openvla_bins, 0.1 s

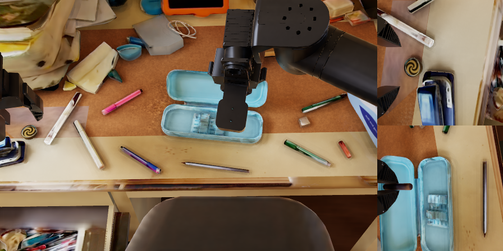R 97 -74 919, 10 22 97, -98 -12 13, 9. L -363 -19 998, 3 39 92, -99 14 -3, 59. Camera 860, -5 -54 -84

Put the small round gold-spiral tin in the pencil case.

130 133 137 128 129 129 16 128 128 128 128 128 128 161
